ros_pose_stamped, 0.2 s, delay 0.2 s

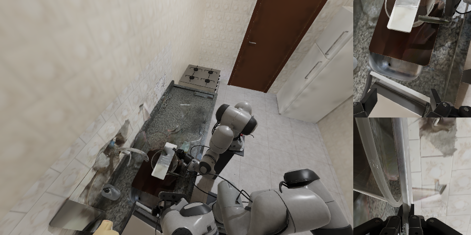R 418 5 118, 96 -28 1, -2 -5 100, 10. L 313 413 313, 30 -25 -92, -93 -28 -23, 80. Camera 232 484 1150, 21 -60 -77, -94 -34 1
right_pose: {position: {x: 0.4183, y: 0.0047, z: 0.1184}, orientation: {x: 0.573, y: 0.408, z: 0.443, w: 0.556}}
right_gripper: {position: 0.0096}
left_pose: {position: {x: 0.3128, y: 0.4125, z: 0.3127}, orientation: {x: 0.775, y: -0.599, z: 0.201, w: 0.008}}
left_gripper: {position: 0.0799}

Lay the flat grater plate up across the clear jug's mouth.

right_pose: {position: {x: 0.4164, y: 0.0041, z: 0.1186}, orientation: {x: 0.574, y: 0.407, z: 0.441, w: 0.557}}
right_gripper: {position: 0.0034}
left_pose: {position: {x: 0.3127, y: 0.4125, z: 0.3127}, orientation: {x: 0.775, y: -0.599, z: 0.201, w: 0.008}}
left_gripper: {position: 0.0802}
